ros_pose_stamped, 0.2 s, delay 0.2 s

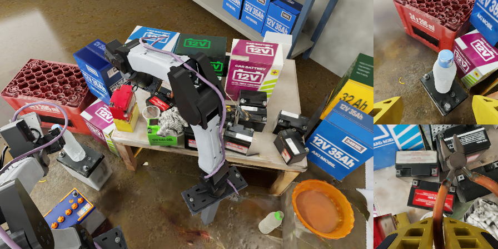R 389 -181 229, 33 -46 -83, -85 -53 -4, 9. L 376 221 188, 80 -1 -60, -2 -100 0, 64. Camera -204 2 850, 51 -27 -82, -47 -88 0
right_pose: {position: {x: 0.3894, y: -0.1810, z: 0.2290}, orientation: {x: 0.832, y: -0.469, z: 0.266, w: 0.126}}
right_gripper: {position: 0.0090}
left_pose: {position: {x: 0.3759, y: 0.2214, z: 0.1875}, orientation: {x: 0.893, y: -0.010, z: 0.450, w: 0.003}}
left_gripper: {position: 0.0642}

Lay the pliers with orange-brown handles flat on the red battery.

right_pose: {position: {x: 0.4103, y: -0.1218, z: 0.2207}, orientation: {x: 0.845, y: -0.445, z: 0.258, w: 0.146}}
right_gripper: {position: 0.0000}
left_pose: {position: {x: 0.3758, y: 0.2213, z: 0.1874}, orientation: {x: 0.893, y: -0.010, z: 0.450, w: 0.003}}
left_gripper: {position: 0.0648}
